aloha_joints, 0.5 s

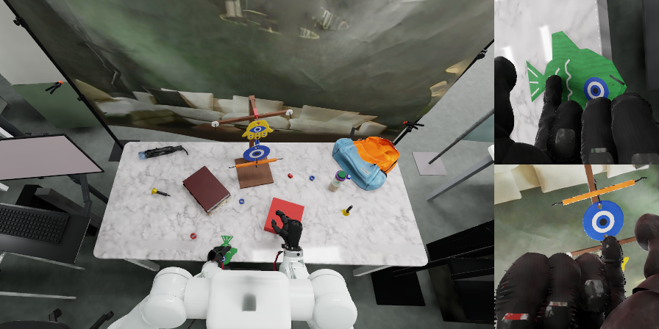R joints -129 -73 72 -115 -67 8 -50, 323 -107 221, 61 73 -31, -76 43 -49, 23, tips -22 -149 180, -17 -171 174, -14 -128 91, -2 -131 77, 6 -133 70. L joints 123 -50 -48 -126 -45 26 66, 221 108 37, 68 -69 -25, 9 41 -91, 36, tips -39 140 197, -20 176 195, -29 126 96, -17 127 82, -2 122 75. Camera -26 -5 1291, 49 2 -87, 1 -100 -1
[2.146, -0.865, -0.838, -2.202, -0.778, 0.452, 1.159, 0.37, -0.039, 0.140, 0.197, -0.020, 0.176, 0.195, -0.029, 0.126, 0.096, -0.017, 0.127, 0.082, -0.002, 0.122, 0.075, -2.258, -1.280, 1.254, -2.001, -1.176, 0.138, -0.864, 0.24, -0.022, -0.149, 0.180, -0.017, -0.171, 0.174, -0.014, -0.128, 0.091, -0.002, -0.131, 0.077, 0.006, -0.133, 0.070]

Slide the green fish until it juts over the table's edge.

[2.189, -0.846, -0.820, -2.210, -0.758, 0.423, 1.165, 0.41, -0.038, 0.140, 0.197, -0.020, 0.176, 0.195, -0.029, 0.126, 0.096, -0.017, 0.127, 0.082, -0.002, 0.122, 0.075, -2.258, -1.280, 1.254, -2.001, -1.176, 0.138, -0.864, 0.28, -0.021, -0.149, 0.180, -0.017, -0.171, 0.174, -0.014, -0.128, 0.091, -0.002, -0.131, 0.077, 0.006, -0.133, 0.070]
